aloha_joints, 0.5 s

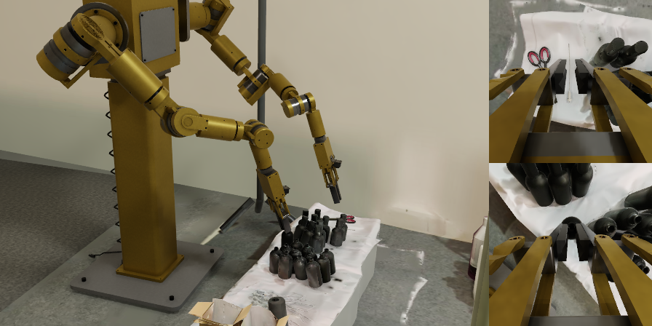R joints -49 97 58 -36 17 57 -5, 478 -15 110, 23 23 -95, 70 -71 0, 11. L joints 38 87 -26 -38 -33 62 -53, 600 251 123, 32 -1 -95, 0 -100 1, 13. Camera 926 -1684 966, -31 89 -34, 94 34 0
[0.661, 1.513, -0.455, -0.656, -0.582, 1.082, -0.932, 0.14, -0.862, 1.686, 1.014, -0.634, 0.292, 0.998, -0.095, 0.12]

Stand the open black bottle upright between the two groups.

[0.647, 1.522, -0.455, -0.632, -0.596, 1.082, -0.917, 0.17, -0.859, 1.693, 1.023, -0.605, 0.289, 0.980, -0.104, 0.00]
